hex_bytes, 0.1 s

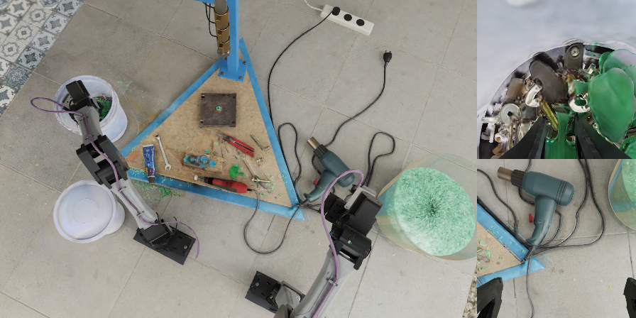R 313 986 114, 25 88 41, 85 0 -52, 89. L -588 1233 502, -42 88 21, 44 -1 90, 21. Camera 1291, 0 97 26, 100 0 0

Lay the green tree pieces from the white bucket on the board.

800800800800800800000800800800800800800C71
